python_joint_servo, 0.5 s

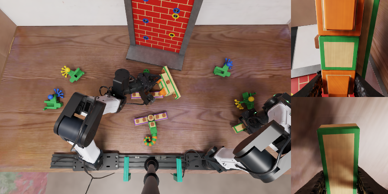R joints -47 87 50 -55 -1 19, 151 -415 52, -4 4 -100, -92 -39 2, 31. L joints -24 105 39 49 43 106, 353 -26 126, 39 -90 -22, 0 24 -97, 30. Camera 0 21 873, 34 1 -94, 0 -100 -1
right.servo_j([-0.816, 1.518, 0.866, -0.968, -0.020, 0.335])
right.gripper.move(0.031)
left.servo_j([-0.423, 1.831, 0.673, 0.858, 0.748, 1.843])
left.gripper.move(0.030)

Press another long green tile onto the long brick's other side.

right.servo_j([-0.551, 1.377, 0.989, -1.172, -0.090, 0.225])
right.gripper.move(0.020)
left.gripper.move(0.020)
